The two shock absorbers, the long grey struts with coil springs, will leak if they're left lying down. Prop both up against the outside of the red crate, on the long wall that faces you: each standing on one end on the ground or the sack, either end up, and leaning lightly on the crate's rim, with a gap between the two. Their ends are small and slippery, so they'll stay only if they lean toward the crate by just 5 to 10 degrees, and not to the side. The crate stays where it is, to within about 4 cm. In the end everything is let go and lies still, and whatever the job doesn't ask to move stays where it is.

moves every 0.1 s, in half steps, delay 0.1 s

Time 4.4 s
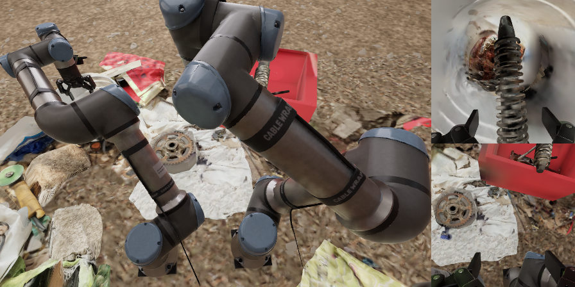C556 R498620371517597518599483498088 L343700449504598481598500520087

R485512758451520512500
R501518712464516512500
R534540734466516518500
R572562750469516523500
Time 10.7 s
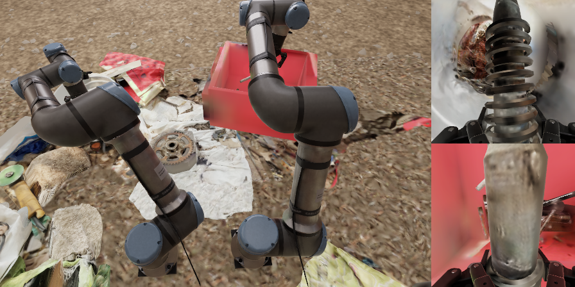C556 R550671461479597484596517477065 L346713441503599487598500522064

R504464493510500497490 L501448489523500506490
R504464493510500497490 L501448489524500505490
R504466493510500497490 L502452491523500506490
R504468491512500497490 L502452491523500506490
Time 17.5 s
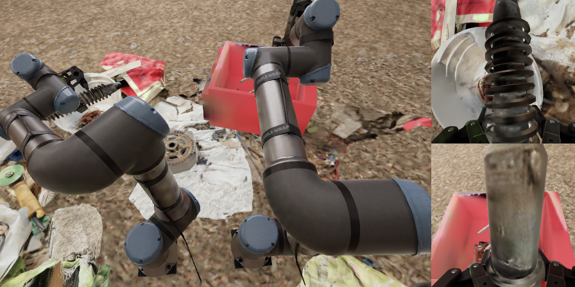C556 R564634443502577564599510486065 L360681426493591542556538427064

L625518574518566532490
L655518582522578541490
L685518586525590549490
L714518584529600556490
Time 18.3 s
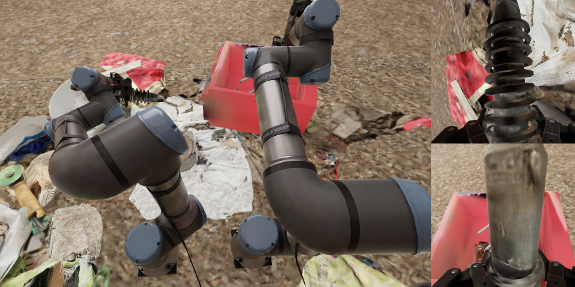C556 R564634443502577564599510486065 L403685444498577564478562424065

L737500505538592560490
L765496486542600567490
L716496484536580554490
L727492464539584557490
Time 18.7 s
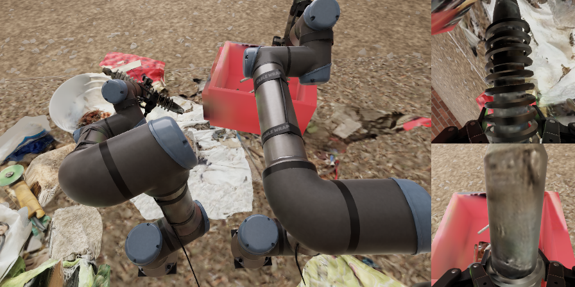C556 R564634443502577564599510486065 L431685445506567574438561450065

L733490443544584560490
L750486422550590567490
L699488432540570553490
L700486415545570554490
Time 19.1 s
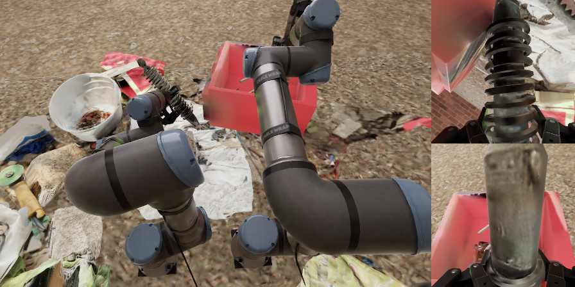C556 R564634443502577564599510486065 L458684439518556581413548486065

L692484401547568553490
L696482385549570555490
L691480374551568554490
L672480373549562548490
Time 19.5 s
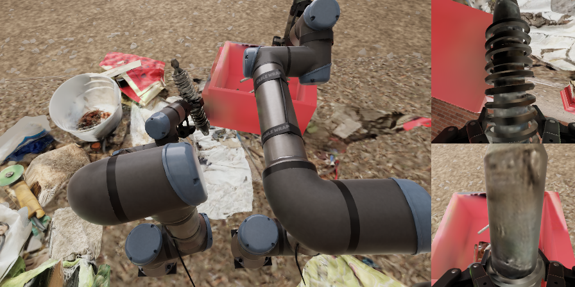C556 R564634443502577564599510486065 L481682427530546584406527519065

L645480383543552542490
L615484400537542533490
L582488424528530525490
L552492450517520516490
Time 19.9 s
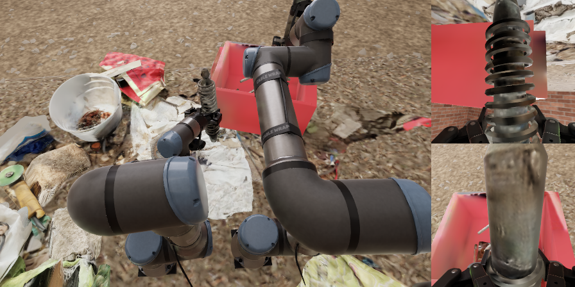C556 R564634443502577564599510486065 L498680414541537583409506542065

L531496470511512509490
L516498485506506505490
L508498491
L505500496
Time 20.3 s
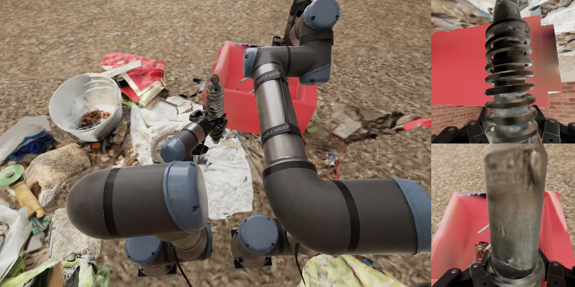C556 R564634443502577564599510486065 L501679410543535583411501546065

L503500497
hold
hold
hold
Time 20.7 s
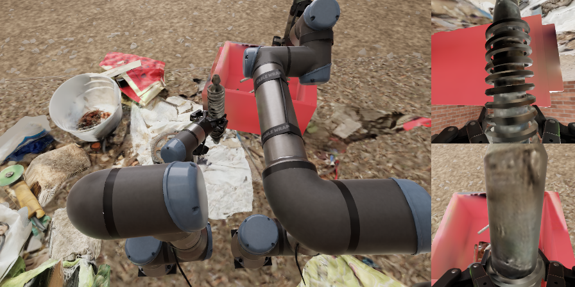C556 R564634443502577564599510486065 L502679410544535583411501546065

R500506494501500498490
R504522478503502497490
R508546456505504494490
R514576427506506492490
R519606399510508491490
R526634372511510488490
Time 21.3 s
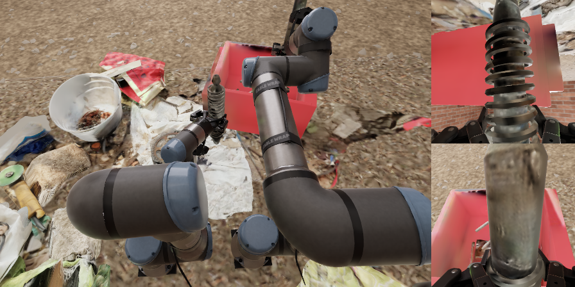C556 R565640437504575565599508485065 L502679410543535583411501546065

R530658352513512488490
R536674336515512485490
R538680329515512487490
R539678331513512488490
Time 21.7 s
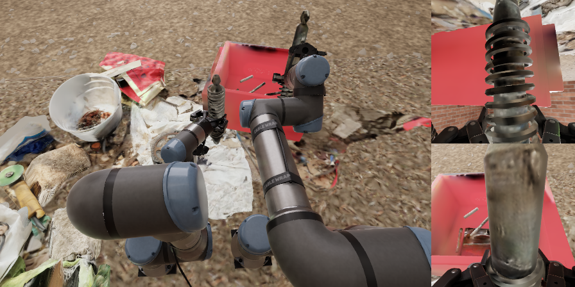C556 R568659419511571569598503481065 L502679410543535583411501546065

R538666341513512488490
R533642363510510491490
R526608397509508493490
R518572432505506496490
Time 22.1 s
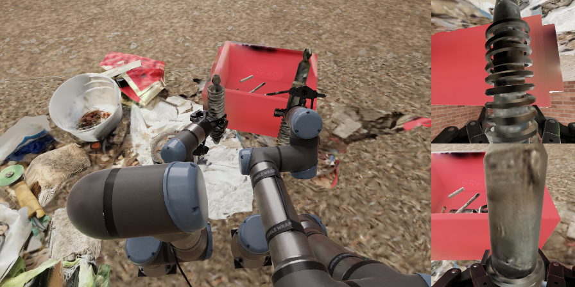C556 R573677401517567572597500476065 L502679410543535583411501546065

R512542461
R507522479
R504510491
R503506495
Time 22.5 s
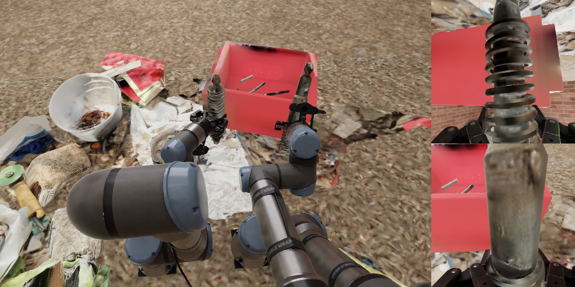C556 R574682396519566573597500475065 L502679410543535583411501546065

hold
hold
hold
hold
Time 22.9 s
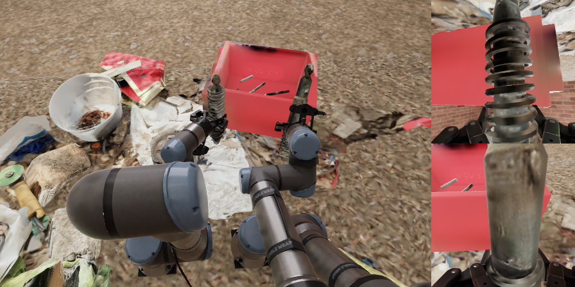C556 R574683396519566573597500475065 L502679410543535583411501546065

hold
R502504506506498498490 L505508509500498500490
R505510511512496497490 L511514516498494501490
R506514515518494497490 L515522523498492501490
R507518517522492496490 L520528527497490503490
R506516513520494496490 L517524524497490503490
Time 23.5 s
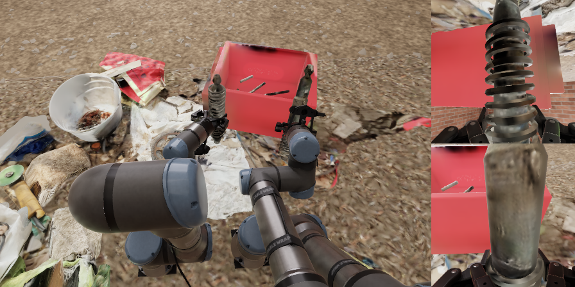C556 R575684397519562576597500476065 L503681412541536584410501544065

R506520515520494496490 L518526526497490503490
R509522516522494496490 L520526527498492501490
R510526520524492497490 L521528529498492501490
R510528522524492497490 L522530531498492501490
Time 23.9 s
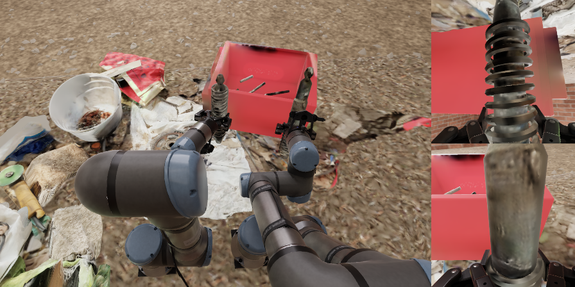C556 R575686399518554582598501479065 L505684415538537585409501541065

R509524518520494496490 L518526526498492501490
R509526518518494497490 L517524524498494501490
R512528519518494497490 L517524524498494501490
R513532523518494497490 L517524524
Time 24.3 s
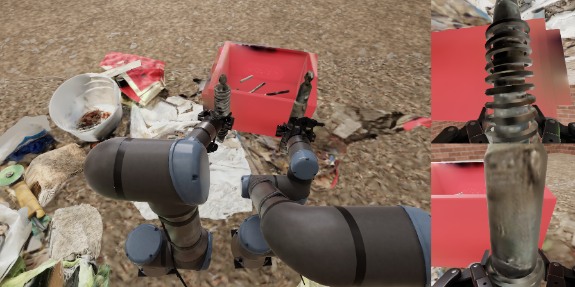C556 R577689402516547587598501481065 L507687419535538586407501538065

R514536525518494497490 L517524524498494501490
R514538525518494497490 L520524526
R510532522514496498490 L516520520
R510532522514496498490 L516520520
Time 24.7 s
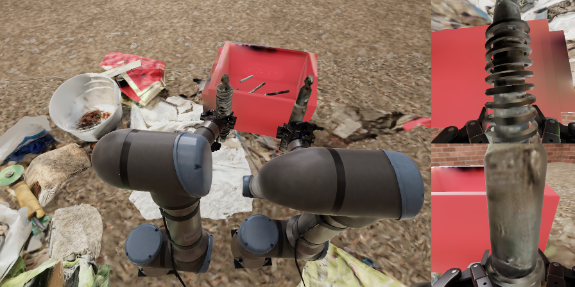C556 R578694405514540590599501484065 L509690422533539586407501536065

R511532524512496499490 L514522521501496502490
R512532526512496499490 L514522521
R512534526512496499490 L514522521
R511532524510496497490 L512522519
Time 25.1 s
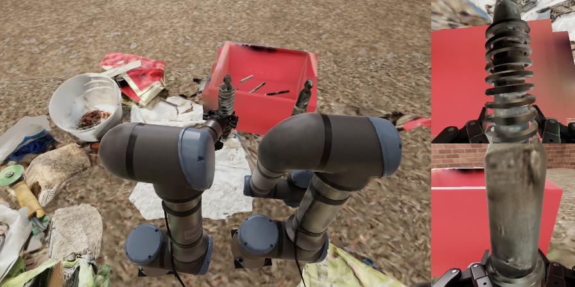C556 R580698408513536593599502485065 L511692424532539586406500535065

R510532522510496497490 L512520519498498501490
R509526518508498498490 L511516516
R507524517 L508516514
R506522515 L508516512
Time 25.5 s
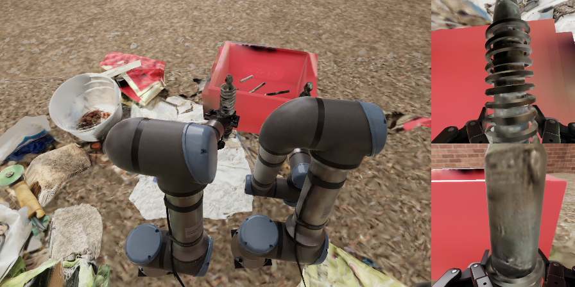C556 R581701410513532594599501486065 L512694426531539587406500534065

R504520515 L505518511
R504520513 L505518511
R504518513 L503516510
R503518512 L503514510
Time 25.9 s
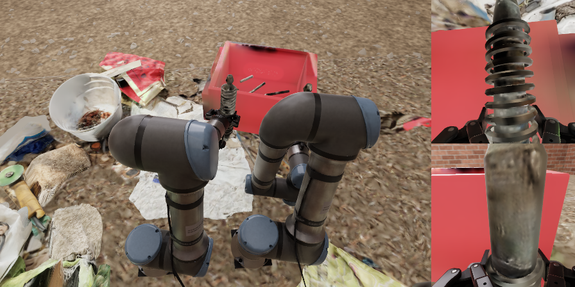C556 R581704412513531594599501486065 L513696428531540586406500534065

R503516512 L502512508
R503514510 L504512507
R503512510 L504510505
R502510508 L504510505
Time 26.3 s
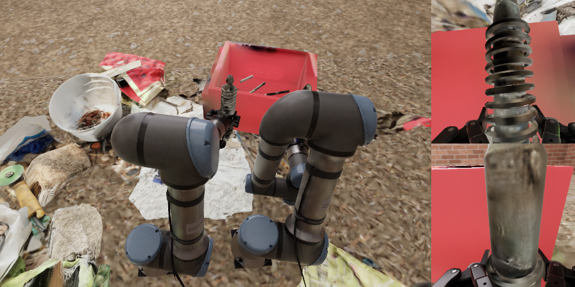C556 R582705413513531594599501486065 L513697429531540586406500534065

R502510508 L504508505498498501490
R500508506 L502508506
R500508506 L501508504
R499508504 L501510504
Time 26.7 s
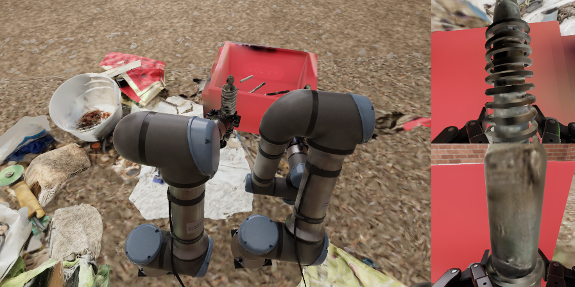C556 R582707414513531594599501486065 L513698429531540586406500534065

R499508504498498501490 L501510504
R501508504 L501510504
R501508504 L501510504498500501490
R501510504 L501510502
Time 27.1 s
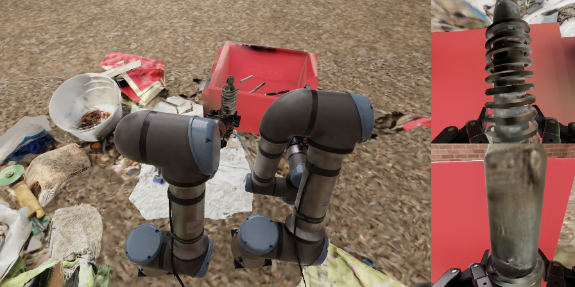C556 R582707415512532594599501487065 L513699430531540586406500533065

R501510504 L502510501
R501508504 L502510501
R501506504498500501490 L503510503496500501490
R501504504496500501490 L502508506
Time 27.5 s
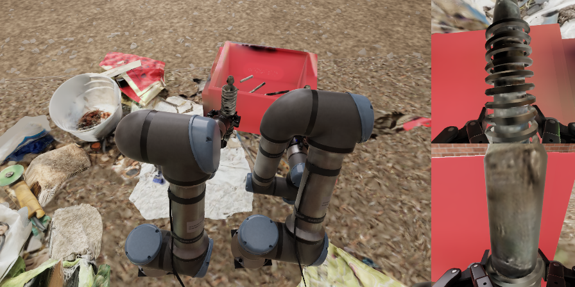C556 R582708415512532594599501487065 L514700430531541586406500533065

R499504504 L502506506
R499502504496500501523 L501504504496500501523
R499500502498500501523 L501502502498500501523
R499500502500500500523 L500502500498500501523
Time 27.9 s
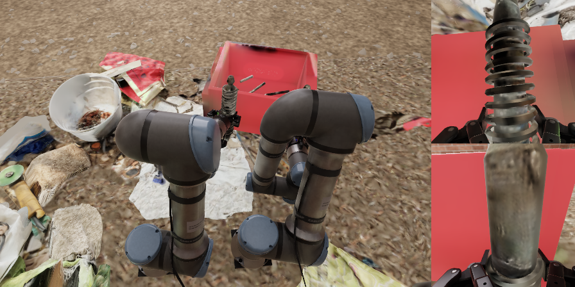C556 R583709415512534593599502487065 L514701431530542585406501533065

R499500502500500500523 L500500500498500501523
R500502500500500500519 L500502500498500501520
L499506498
R500504500 L499506498
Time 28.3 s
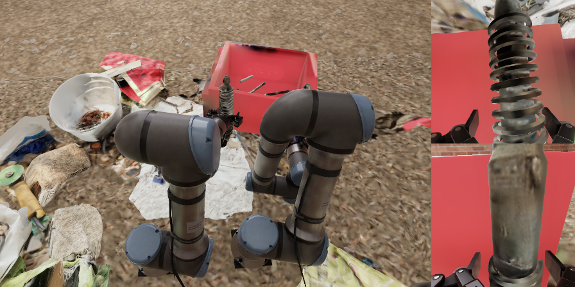C556 R582708416512533594599502486088 L514700431530542585406501533087

L501504498
hold
hold
hold
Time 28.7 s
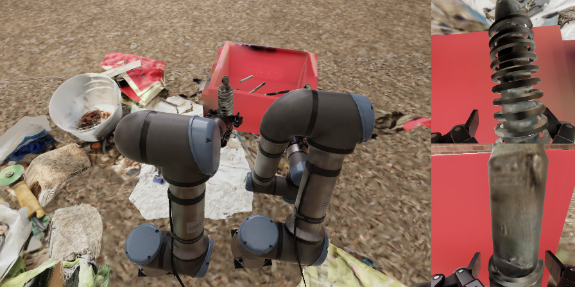C556 R582709416512534593599502487088 L514700431530543585406501533087

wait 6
R499496488 L498500501500500500460
R498492478 L498500501500500500460
R496488466 L498500501500500500460
R495484460 L500500500
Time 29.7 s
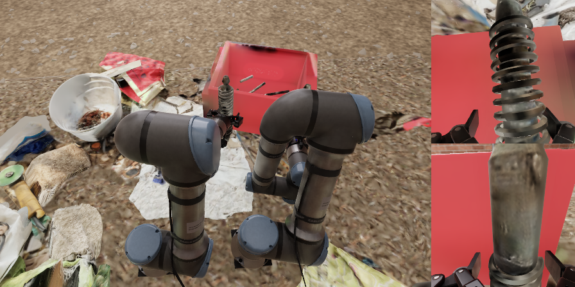C556 R582709414512534593599502487088 L514700431530543585406501533074

R494482456 L500502500500500500460
R495482454 L500502500500500500460
R495484460 L500502500500500500460
R495484460 L500502500500500500460
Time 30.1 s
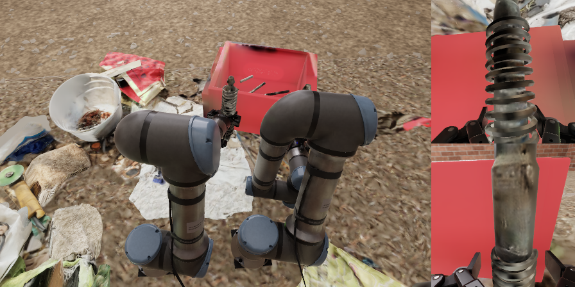C556 R582707409512534593599502486088 L514700431531543585406501533065

R495484460
R494484456
R501478460500498500500 L499496498
R508472464 L498490494
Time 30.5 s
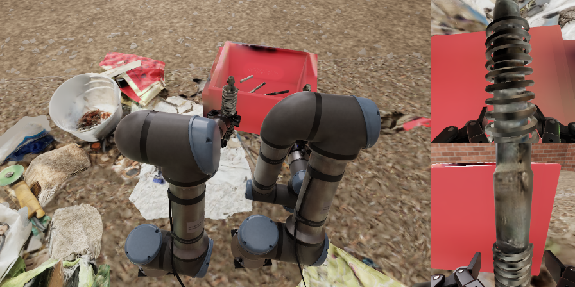C556 R581705404512533593599502487088 L514700431531543585406501533065

R514470471 L498486492
R521474477500496500500 L502478485500502500490
R522478483500494500500 L507470479
R525480486500492500500 L512462476504506499490
